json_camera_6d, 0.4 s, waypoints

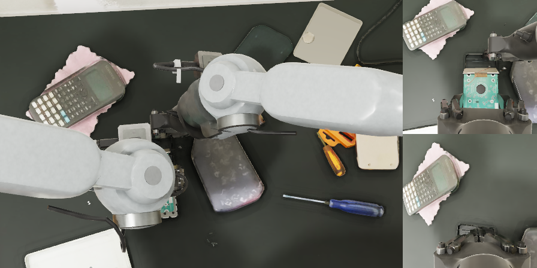R -86 3 1131, -45 21 87, 89 0 46, 0. L -84 74 1045, -3 4 100, 99 -11 4, 65. Camera 1092, 0 -29 -96
{"right": {"position": [-0.086, 0.003, 1.131], "rotation": [-0.099, -0.977, 0.188, 0.887, -0.001, 0.462], "gripper": 0.000}, "left": {"position": [-0.084, 0.074, 1.045], "rotation": [-0.111, -0.993, 0.039, 0.993, -0.110, 0.036], "gripper": 0.065}}

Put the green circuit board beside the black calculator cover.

{"right": {"position": [-0.086, 0.003, 1.131], "rotation": [-0.098, -0.977, 0.188, 0.886, 0.000, 0.463], "gripper": 0.000}, "left": {"position": [-0.083, 0.073, 1.041], "rotation": [-0.107, -0.994, 0.039, 0.994, -0.105, 0.032], "gripper": 0.058}}
